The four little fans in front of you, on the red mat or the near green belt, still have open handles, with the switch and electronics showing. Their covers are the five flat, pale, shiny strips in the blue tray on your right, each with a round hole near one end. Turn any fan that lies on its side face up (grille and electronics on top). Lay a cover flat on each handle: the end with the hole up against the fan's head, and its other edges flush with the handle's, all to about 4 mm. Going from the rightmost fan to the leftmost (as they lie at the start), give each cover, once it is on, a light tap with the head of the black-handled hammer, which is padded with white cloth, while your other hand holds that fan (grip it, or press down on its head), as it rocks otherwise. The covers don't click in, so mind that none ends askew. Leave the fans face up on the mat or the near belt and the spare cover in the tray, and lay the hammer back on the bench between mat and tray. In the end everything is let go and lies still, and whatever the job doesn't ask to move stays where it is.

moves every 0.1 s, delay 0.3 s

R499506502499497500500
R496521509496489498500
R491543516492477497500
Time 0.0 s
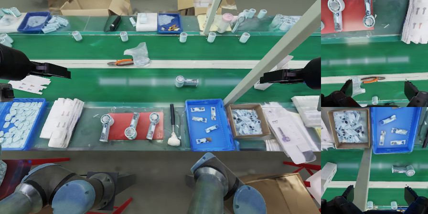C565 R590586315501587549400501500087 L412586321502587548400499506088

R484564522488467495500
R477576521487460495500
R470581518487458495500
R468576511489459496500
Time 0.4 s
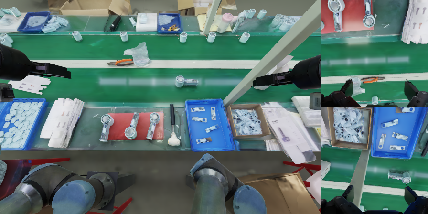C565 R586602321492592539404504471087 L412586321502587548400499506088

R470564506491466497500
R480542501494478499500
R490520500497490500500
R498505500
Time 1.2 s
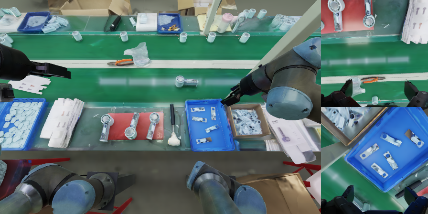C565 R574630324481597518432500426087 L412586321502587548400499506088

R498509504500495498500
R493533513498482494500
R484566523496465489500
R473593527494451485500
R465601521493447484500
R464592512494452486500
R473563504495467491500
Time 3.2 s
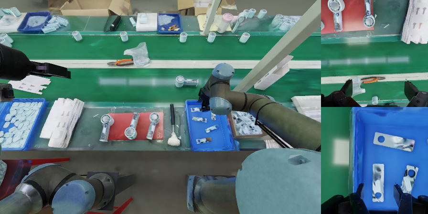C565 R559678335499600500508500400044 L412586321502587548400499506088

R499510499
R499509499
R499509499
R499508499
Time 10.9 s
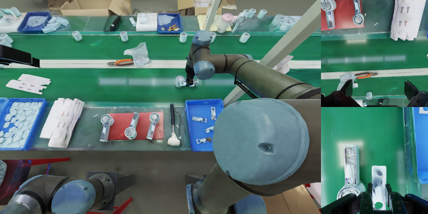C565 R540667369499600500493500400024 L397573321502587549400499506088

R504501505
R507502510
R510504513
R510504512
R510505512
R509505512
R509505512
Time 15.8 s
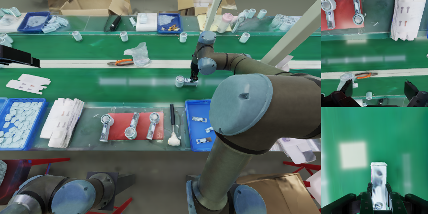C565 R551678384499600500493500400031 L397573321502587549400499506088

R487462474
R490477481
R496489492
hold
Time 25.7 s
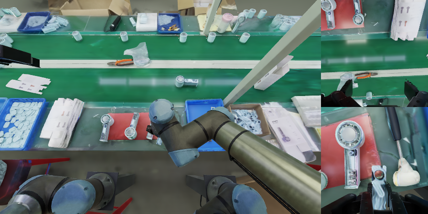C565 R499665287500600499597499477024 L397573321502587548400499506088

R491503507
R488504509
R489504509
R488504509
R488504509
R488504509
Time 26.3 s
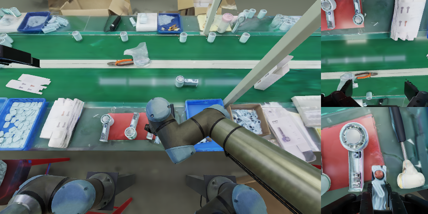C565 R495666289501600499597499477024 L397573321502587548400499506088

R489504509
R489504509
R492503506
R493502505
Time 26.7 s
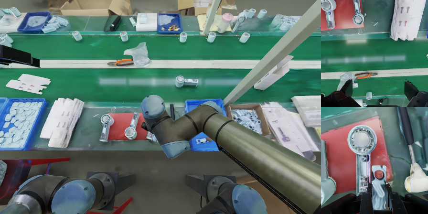C565 R491668292501600499597499477024 L397573321502587548400499506088

R493502505
R492502506
R492502506
R494502505
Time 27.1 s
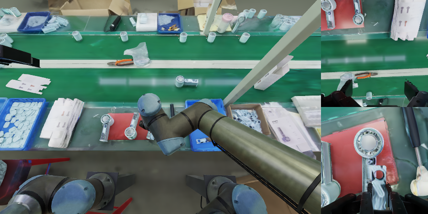C565 R488669294501600499597499477024 L397573321502587549400499506088

R495503504
R496504503
R496504503
R497504503
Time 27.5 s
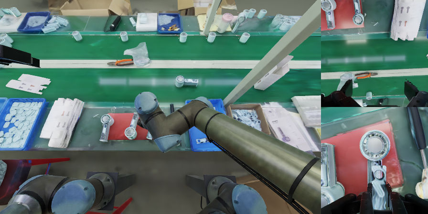C565 R486670296501600499597499477024 L397573321502587549400499506088

R497503503
R498502502
R499502502
R500503501
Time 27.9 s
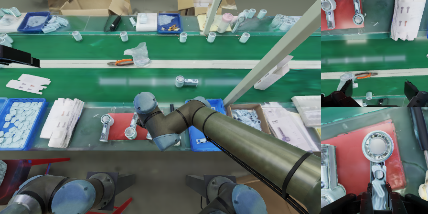C565 R485672297501600499597499477024 L397573321502587549400499506088

R500504501
R500504500
R500504500
R501504500
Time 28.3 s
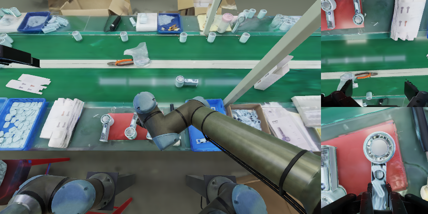C565 R485673297500600499597499477024 L397573321502587549400499506088

R501503500
R501503500
R500503500
R500504500
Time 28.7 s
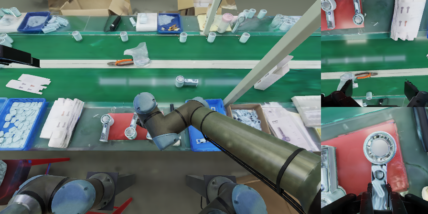C565 R485673298500600499597499477024 L397573321502587549400499506088

R501504500
R501503500
R501503500
R500503500
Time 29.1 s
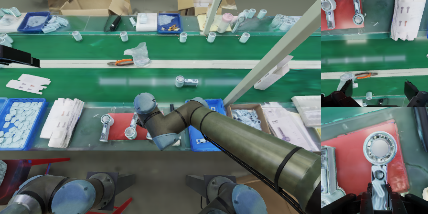C565 R485674298500600499597499477024 L397573321502587549400499506088

R500503500
hold
hold
hold
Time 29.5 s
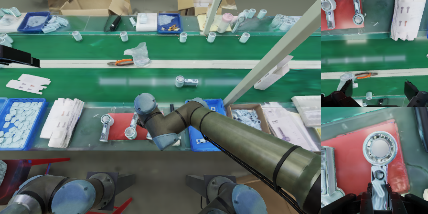C565 R485675298500600499597499477024 L397573321502587549400499506088

hold
R502500499
R502500499
R502499500
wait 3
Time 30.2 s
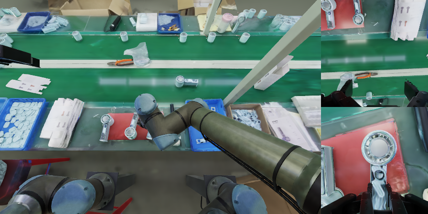C565 R485676298501600499597499477024 L397573321502587549400499506088

hold
R500499500500500500518
R500499500500500500518
R508486499500504500518
R516473498500509500510
R525466496500514500500
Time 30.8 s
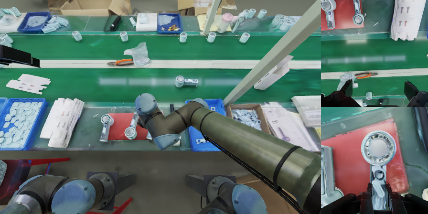C565 R486675298501600499597499477031 L397573321502587549400499506088

R528470495500515500500
R520483496500510500500
R509493498500504500500
hold
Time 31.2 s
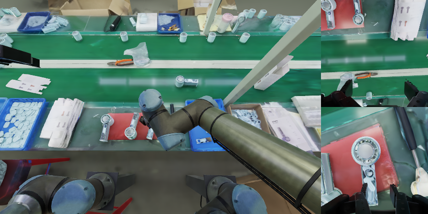C565 R493665297500600499593499464042 L397573321502587549400499506088

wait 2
R506501501500502500500
R522501505500508500500
R545500509500516500500
R567501509500523500500
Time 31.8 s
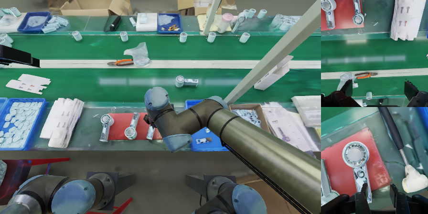C565 R495664296500600499592499461042 L397573321502587549400499506088

R582503505500529500500
R589507498500533500500
R589511489500536500500
R584514481500537500500
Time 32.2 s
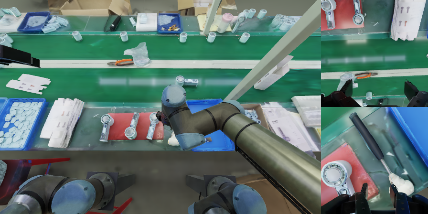C565 R516664299500600499579499439042 L397573321502587549400499506088

R575516475501536500500
R563518473501533500500
R549518474500528500500
R534515479500522500500
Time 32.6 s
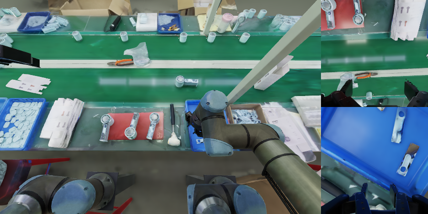C565 R547669294500600499544499410042 L397573321502587549400499506088

R520509486500514500500
R508504493500506500500
R502501499
hold
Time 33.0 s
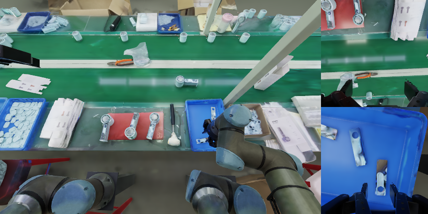C565 R561674285500600500515500401042 L397573321502587549400499506088

hold
hold
hold
R501505501
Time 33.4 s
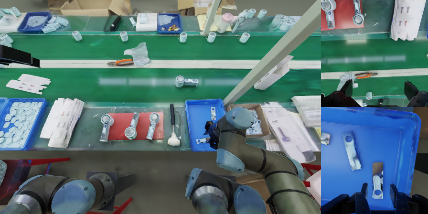C565 R561675285499600499515499401042 L397573321502587549400499506088

R501510500
R500514499
R499513499
R499508499
R500507499
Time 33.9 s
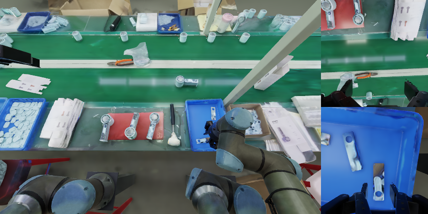C565 R562678286500600500515500401042 L397573321502587549400499506088

R500507499
R500510499
R499509499
R499508499
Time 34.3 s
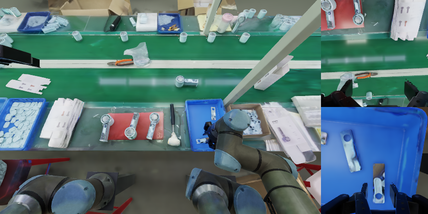C565 R562680286500600500515500401042 L397573321502587549400499506088

R500507499
R500507498
R500506498
R500506499
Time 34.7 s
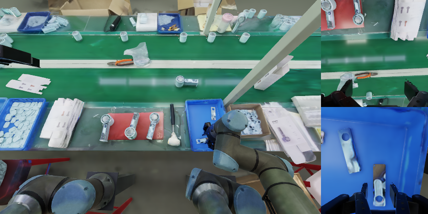C565 R562683286500600500515500401042 L397573321502587549400499506088

R500505499
R500505499
R500504499
R500503499
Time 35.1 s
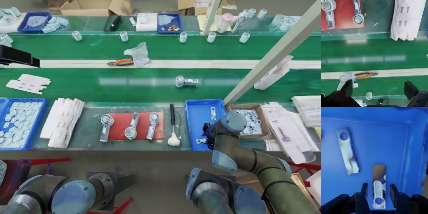C565 R562684286500600500515500401042 L397573321502587549400499506088

R500503499
R499503499
R499504499
R499504499
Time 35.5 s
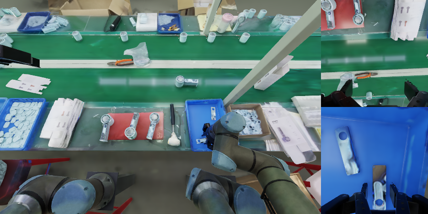C565 R562685286500600500515500401042 L397573321502587549400499506088

R500504499
R500504499
R500504498
R500504498
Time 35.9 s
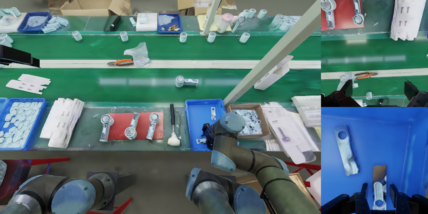C565 R562687286500600500515500401042 L397573321502587549400499506088

R500503499
R500503499
hold
hold
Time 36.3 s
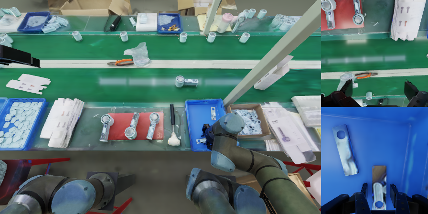C565 R562688285500600500515500401042 L397573321502587549400499506088

hold
hold
R500500499500500500460
R500500500500500500460
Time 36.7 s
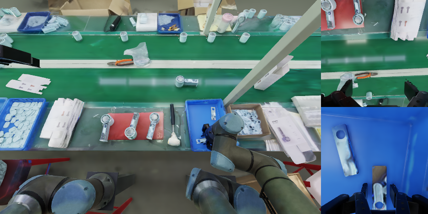C565 R562688285499600500515500401042 L397573321502587549400499506088

R500500500500500500460
R500500500500499500475
R499497499500500500476
R500498501500500500476
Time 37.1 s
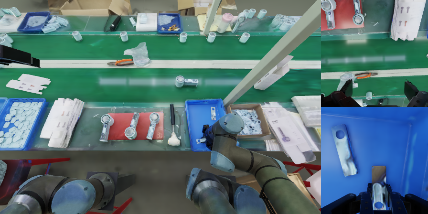C565 R562688285499600499515499401024 L397573321502587549400499506088

R500498500
hold
hold
hold
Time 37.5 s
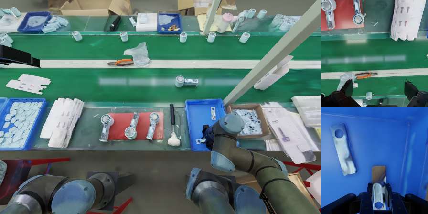C565 R561687285499600499515499401024 L397573321502587549400499506088

R500480501
R500461501
R494446502501496500490
R487449502501493500490
R476456504500487500490
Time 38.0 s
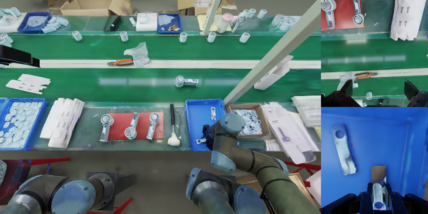C565 R561679285499600499515499401024 L397573321502587549400499506088

R469463506500484500490
R477479504500488500490
R490491502500495500490
hold
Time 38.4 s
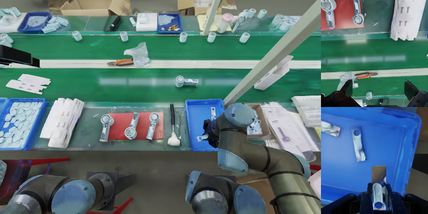C565 R553664286499600499530499405024 L397573321502587549400499506088

hold
hold
hold
R497498503500498500490
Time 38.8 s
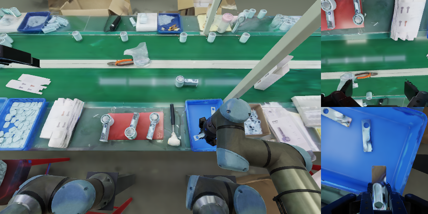C565 R552663287499600499532499405024 L397573321502587549400499506088

R488494509500492500490
R474490519500484500490
R457487528501476500490
R440488534500470500490
R423492534500465500490
R409497530500462500490
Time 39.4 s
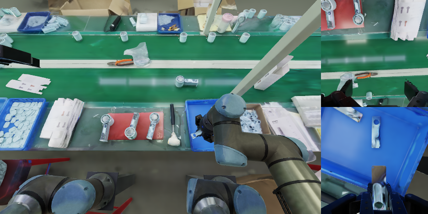C565 R544660292500600499547499412024 L397573321502587549400499506088

R397504521500461500490
R392510510500463500490
R394515498500466500490
R405517490500471500490
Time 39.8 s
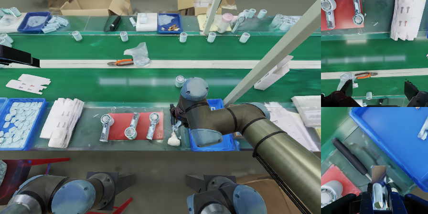C565 R508659304500600499585500447024 L397573321502587549400499506088

R425516486500477500490
R452511488500486500490
R479505493500493500490
R494502498
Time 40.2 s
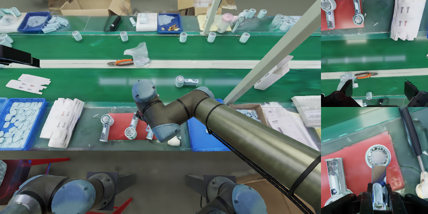C565 R477664300500600499598499478024 L397573321502587549400499506088

hold
hold
hold
hold
